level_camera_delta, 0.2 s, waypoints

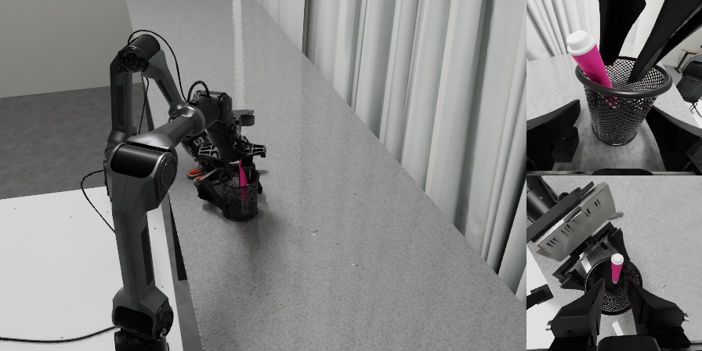R -57 701 1083, 17 94 29, 98 -13 -14, 34. L -59 769 1094, 56 24 -79, -82 0 -58, 99. Camera 808, 0 55 84, 100 0 0

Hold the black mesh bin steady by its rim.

R507521509499499501499 L501506493499498500501
